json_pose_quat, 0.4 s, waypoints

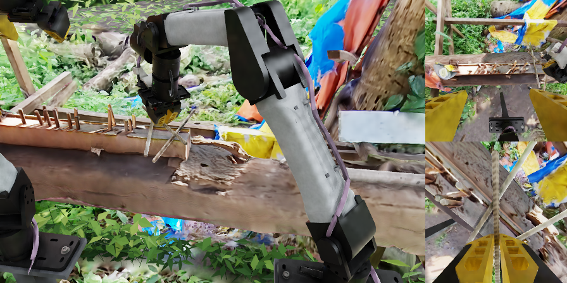R 332 96 97, 16 18 -97, 69 -72 -2, 8. L 279 322 311, 47 0 -88, -1 -100 -1, 94. Camera -340 -114 516, 82 11 -57, 13 -99 0
{"right": {"position": [0.332, 0.096, 0.097], "rotation": [0.053, -0.922, -0.368, -0.109], "gripper": 0.008}, "left": {"position": [0.279, 0.322, 0.311], "rotation": [0.001, -0.971, 0.006, -0.240], "gripper": 0.094}}

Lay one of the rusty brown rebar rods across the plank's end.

{"right": {"position": [0.336, 0.095, 0.101], "rotation": [0.019, -0.984, -0.117, -0.132], "gripper": 0.000}}
